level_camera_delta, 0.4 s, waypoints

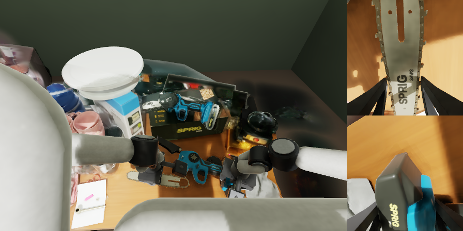R 210 604 254, 0 100 0, -92 0 39, 57. L -70 577 261, -3 100 -1, -13 -1 -99, 42. Base. Camera 655, 0 72 70, 100 0 0

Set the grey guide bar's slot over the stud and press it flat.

R500500500500500500490 L549446538507474507489
